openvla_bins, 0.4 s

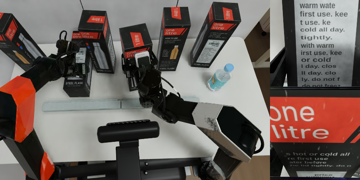R 6 -124 642, -22 -86 46, 97 -22 6, 89. L -249 -83 803, 1 -7 100, 100 -2 -1, 90. Camera 790, -2 -41 -91

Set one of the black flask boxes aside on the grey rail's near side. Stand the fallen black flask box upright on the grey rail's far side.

129 142 118 129 123 120 200 112 155 110 130 131 133 200
